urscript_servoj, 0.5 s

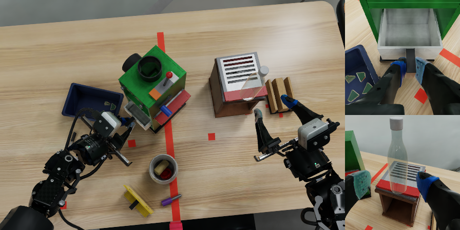R joints -26 34 8 98 28 22 13, 310 -216 231, 93 35 -8, 35 -94 1, 56. L joints -21 -33 51 58 -27 -26 -9, 341 87 72, 56 -67 -49, -77 -64 0, 10. Camera 149 0 813, 26 -3 -96, -10 -99 0
servoj([-0.4510, 0.5880, 0.1423, 1.7076, 0.4844, 0.3809, 0.2330]) # right
rq_move(104) # right
servoj([-0.3590, -0.5832, 0.8842, 1.0179, -0.4780, -0.4459, -0.1650]) # left
rq_move(228) # left

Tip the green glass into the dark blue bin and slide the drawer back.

rq_move(103) # right
servoj([-0.4072, -0.5047, 0.9026, 0.9106, -0.4519, -0.4502, -0.1845]) # left
rq_move(255) # left
